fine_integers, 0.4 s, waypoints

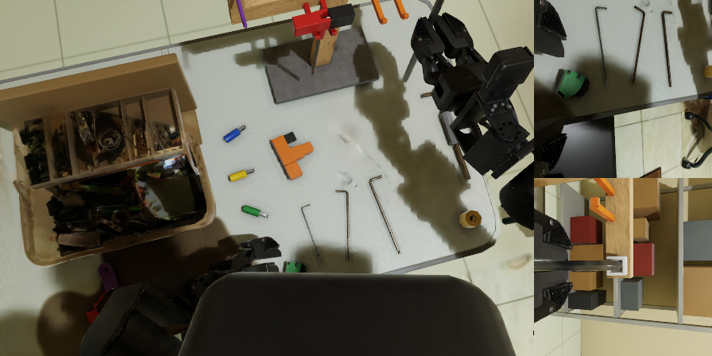R 503 -349 164, 99 -1 -17, -1 -100 1, 11. L 148 -5 12, -4 -64 -76, -100 6 0, 68. Camera 156 24 780, 23 -5 -97, -23 -97 0
50298,-34854,16428,23940,-16,20227,1116,14782,-514,1169,17556,-18600,6405,6763

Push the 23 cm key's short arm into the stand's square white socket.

51088,-34949,16200,23931,-19,20173,0,14785,-533,1174,17553,-18598,6410,6754
